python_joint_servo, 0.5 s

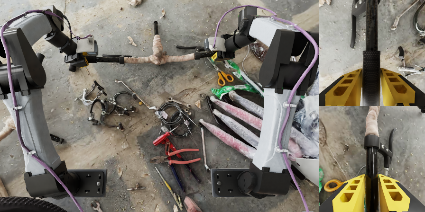R joints -6 158 118 -45 -27 -102, 517 -245 79, 12 45 -89, 98 8 18, 22. L joints 11 156 120 -57 16 95, 483 313 92, 0 -29 -96, -99 -10 3, 32. Camera 84 -1 799, 26 0 -97, 0 -100 0
right.servo_j([-0.100, 2.760, 2.066, -0.786, -0.475, -1.772])
right.gripper.move(0.022)
left.servo_j([0.187, 2.719, 2.097, -0.998, 0.283, 1.661])
left.gripper.move(0.032)

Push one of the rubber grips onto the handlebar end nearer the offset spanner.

right.servo_j([-0.099, 2.758, 2.062, -0.785, -0.473, -1.768])
right.gripper.move(0.000)
left.servo_j([0.110, 2.702, 2.047, -0.943, 0.286, 1.583])
left.gripper.move(0.029)
